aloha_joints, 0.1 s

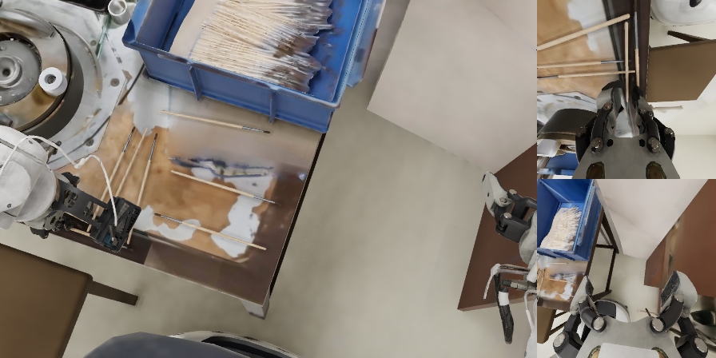R joints -67 -41 80 -135 -49 32 76, 452 -238 284, 79 13 -60, 16 -99 -2, 120. L joints 18 -15 12 -115 58 -40 -43, 277 331 24, 3 -3 -100, -99 12 -4, 15. Camera 196 -7 996, 22 8 -97, 32 -95 0
[0.316, -0.265, 0.210, -2.010, 1.020, -0.693, -0.753, 0.13, -1.169, -0.710, 1.390, -2.358, -0.848, 0.556, 1.330, 1.00]

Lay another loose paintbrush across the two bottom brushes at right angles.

[0.326, -0.277, 0.215, -1.996, 1.034, -0.683, -0.740, 0.13, -1.169, -0.710, 1.390, -2.358, -0.848, 0.556, 1.330, 1.00]
